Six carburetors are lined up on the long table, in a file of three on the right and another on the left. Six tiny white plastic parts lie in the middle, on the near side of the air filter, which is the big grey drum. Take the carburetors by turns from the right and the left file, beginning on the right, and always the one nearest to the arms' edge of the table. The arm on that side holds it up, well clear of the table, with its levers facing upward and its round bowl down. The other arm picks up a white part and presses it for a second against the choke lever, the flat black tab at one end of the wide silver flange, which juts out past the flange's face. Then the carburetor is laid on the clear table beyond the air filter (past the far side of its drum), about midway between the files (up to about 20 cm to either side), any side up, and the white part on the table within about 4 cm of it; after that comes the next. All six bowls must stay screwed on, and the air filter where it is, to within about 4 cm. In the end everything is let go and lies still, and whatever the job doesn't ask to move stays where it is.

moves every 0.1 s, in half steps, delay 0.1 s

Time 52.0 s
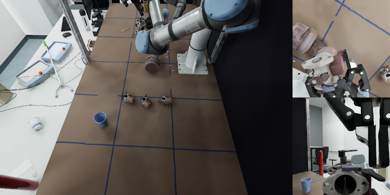C556 R481668533425501433433500575068 L490653548530594515455500589007

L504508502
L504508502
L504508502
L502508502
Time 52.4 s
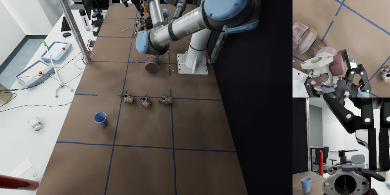C556 R481668533425501433433500575068 L491654548530594515455500589007

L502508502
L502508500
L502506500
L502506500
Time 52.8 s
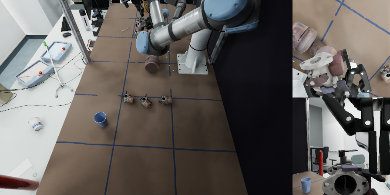C556 R481668533425501433433500575068 L491654549530594516455500589007

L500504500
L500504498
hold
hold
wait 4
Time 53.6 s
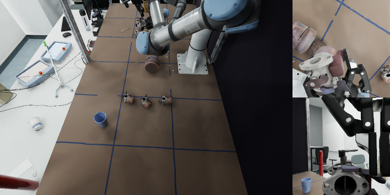C556 R481668533425501433433500575068 L491655549530594516455500589007

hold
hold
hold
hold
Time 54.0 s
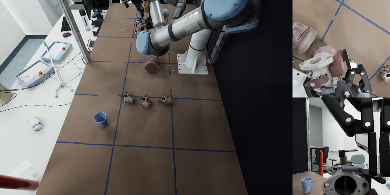C556 R481668533425501433433500575068 L491655549530594516455500589007

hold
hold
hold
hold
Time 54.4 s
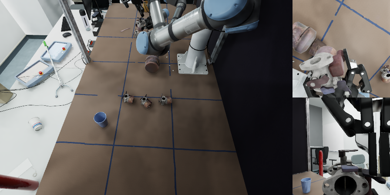C556 R481668533425501433433500575068 L491655549530594516455500589007

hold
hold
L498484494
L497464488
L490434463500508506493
